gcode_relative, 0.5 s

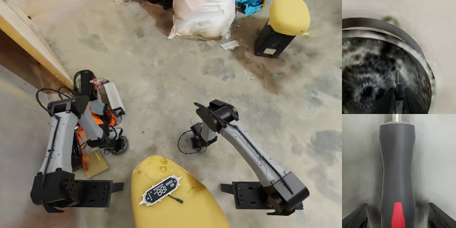R 262 -167 17, 15 3 -99, 20 -98 0, 57. L 238 325 33, 13 -21 -97, -4 -98 21, 11. Camera 50 2 997, 39 1 -92, 1 -100 0

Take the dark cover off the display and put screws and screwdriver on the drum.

T1 G91 G1 X0.7 Y-0.2 Z-0.5 A0.0 B0.0 C0.0 S34.8
T2 G91 G1 X0.3 Y-0.6 Z0.7 A-0.4 B0.1 C-0.1 S25.5
